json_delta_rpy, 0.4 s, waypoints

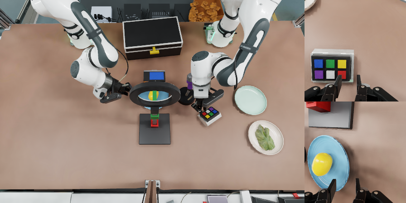R 472 -133 107, -4 50 -86, 9 -86 -50, 40. L 586 301 101, 45 24 -86, 53 -85 4, 31. Camera 820 19 943, -33 -1 -94, 0 100 -1

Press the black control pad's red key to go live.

{"left": {"position": {"x": -32.3, "y": 2.0, "z": 70.6}, "rotation": {"roll": 1.4, "pitch": 1.2, "yaw": 0.1}, "grip": 1.00}}
